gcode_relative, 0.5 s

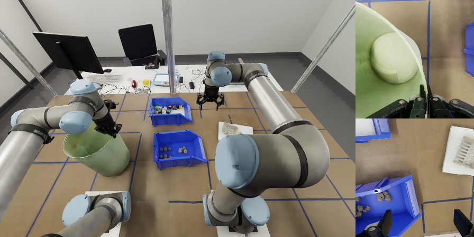R 487 -242 307, -15 0 -99, -9 -100 2, 88. L 315 275 309, 0 0 -100, 0 -100 0, 4. Camera -100 -70 917, 65 2 -76, -1 -100 -3

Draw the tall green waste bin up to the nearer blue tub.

T2 G91 G1 X0.2 Y-0.9 Z-0.4 A0.0 B0.0 C0.0 S0.0
